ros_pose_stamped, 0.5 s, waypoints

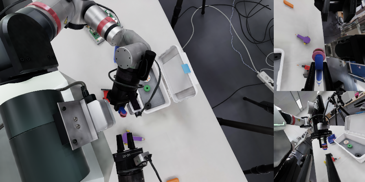R 109 -75 314, 22 97 -11, 75 -24 -62, 33. L 131 40 261, -51 -50 -70, -83 9 54, 16. Camera 182 -23 918, 6 14 -99, 91 -40 0
right_pose: {position: {x: 0.1091, y: -0.0746, z: 0.3136}, orientation: {x: -0.704, y: -0.245, z: -0.355, w: 0.565}}
right_gripper: {position: 0.0333}
left_pose: {position: {x: 0.1310, y: 0.0402, z: 0.2609}, orientation: {x: 0.674, y: -0.629, z: -0.017, w: 0.388}}
left_gripper: {position: 0.0157}

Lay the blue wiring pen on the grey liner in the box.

right_pose: {position: {x: 0.1089, y: -0.0746, z: 0.3135}, orientation: {x: -0.704, y: -0.244, z: -0.354, w: 0.565}}
right_gripper: {position: 0.0343}
left_pose: {position: {x: 0.2139, y: 0.0556, z: 0.1451}, orientation: {x: 0.719, y: -0.682, z: -0.031, w: 0.128}}
left_gripper: {position: 0.0000}
